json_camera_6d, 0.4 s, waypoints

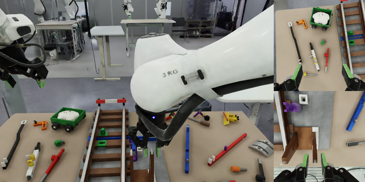R 45 184 605, 2 91 42, 100 -4 5, 26. L -331 -15 616, 2 61 79, 100 0 -2, 82. Camera 557, -1 -90 -43
{"right": {"position": [0.045, 0.184, 0.605], "rotation": [-0.062, -0.422, 0.904, 0.998, -0.042, 0.049], "gripper": 0.026}, "left": {"position": [-0.331, -0.015, 0.616], "rotation": [0.014, -0.792, 0.611, 1.000, 0.002, -0.022], "gripper": 0.082}}

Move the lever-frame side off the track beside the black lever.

{"right": {"position": [0.044, 0.205, 0.614], "rotation": [-0.062, -0.425, 0.903, 0.998, -0.039, 0.050], "gripper": 0.026}, "left": {"position": [-0.331, -0.015, 0.616], "rotation": [0.014, -0.791, 0.612, 1.000, 0.002, -0.021], "gripper": 0.082}}
